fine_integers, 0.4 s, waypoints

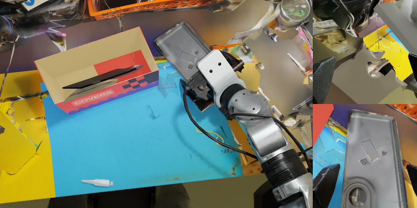R 351 -156 21, 64 40 -66, 63 -76 14, 81. L 160 354 254, 70 -40 -59, -47 -88 4, 82. Camera 134 6 846, 17 -9 -98, 0 -100 9
35079,-15580,2092,-25365,-10002,-12166,8142,16011,35429,25391,25263,-5943,12632,8220

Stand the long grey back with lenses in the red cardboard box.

35771,-15440,1661,-25392,-10079,-12135,8195,16011,35429,25391,25257,-5964,12625,8220
